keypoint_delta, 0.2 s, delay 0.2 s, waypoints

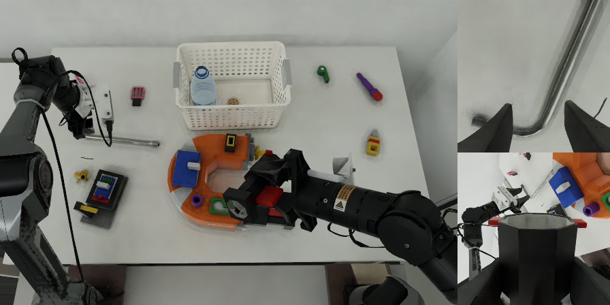R 62 554 180, -72 55 41, 28 78 -56, 50. L -339 799 415, 2 100 5, 22 4 -97, 41. Camera 856, 1 92 39, 100 -1 0

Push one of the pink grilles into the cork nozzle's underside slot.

R501500501501510490494489506 L541503522546497532477498502
